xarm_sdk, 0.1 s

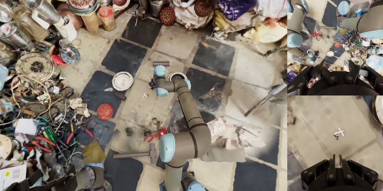R 730 -159 52, -1 0 -100, 87 49 -1, 16. L 258 225 724, 47 2 -88, -3 100 1, 87. Camera 320 -19 1151, 31 -3 -95, -7 -100 0
right.set_servo_cartesian([730.3, -159.4, 51.8, -179.7, -0.1, 119.5])
right.set_gripper_position(157)
left.set_servo_cartesian([257.7, 225.3, 724.5, 179.4, 28.2, -178.8])
left.set_gripper_position(844)

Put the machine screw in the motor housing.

right.set_servo_cartesian([706.1, -124.0, 40.9, -179.7, -0.1, 113.0])
